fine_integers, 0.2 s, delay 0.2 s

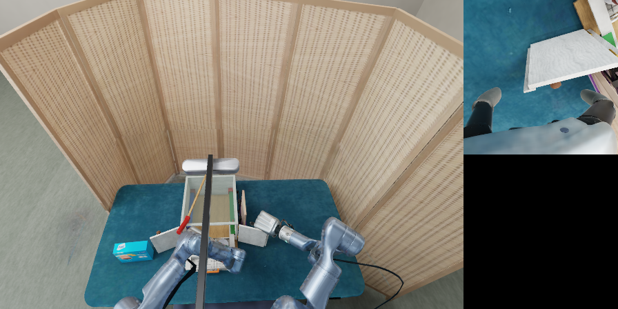R 389 -197 247, 24 -9 -97, 50 87 4, 94, tips 8 76 137, 1 157 143, -13 85 74, -31 81 76, -47 82 64. L 374 120 175, 24 -1 -97, 55 83 13, 65, tips -13 80 128, 0 136 149, 13 71 73, 29 75 69, 47 77 66. Camera -111 -37 1283, 69 -1 -73, 0 -100 1
38925,-19662,24671,7480,27839,-409,9395,775,7599,13726,134,15725,14304,-1279,8518,7442,-3139,8130,7615,-4744,8172,6416,37399,12038,17531,8551,27807,942,6550,-1326,8029,12786,-32,13580,14946,1337,7081,7348,2949,7511,6894,4733,7659,6604

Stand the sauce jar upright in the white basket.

38951,-19811,24666,7509,27831,-430,9993,771,7676,13691,125,15648,14321,-1279,8517,7442,-3139,8130,7614,-4744,8172,6416,37522,12021,15479,8539,27793,886,2124,-1327,8020,12794,-28,13556,14945,1337,7081,7347,2949,7512,6893,4737,7656,6615
